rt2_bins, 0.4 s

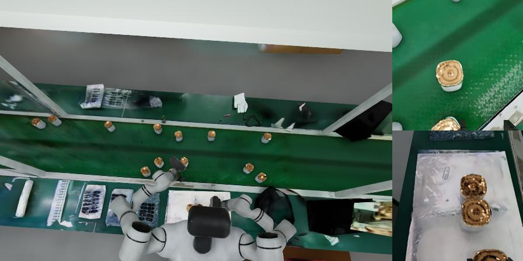R 157 -80 98, -1 34 -94, 100 4 0, 49. L 328 139 109, 26 -21 -94, -62 -79 0, 58. Camera 67 44 1385, 41 1 -91, 7 -100 2

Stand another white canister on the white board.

0 121 132 128 128 129 127 110 163 139 126 128 128 158 29
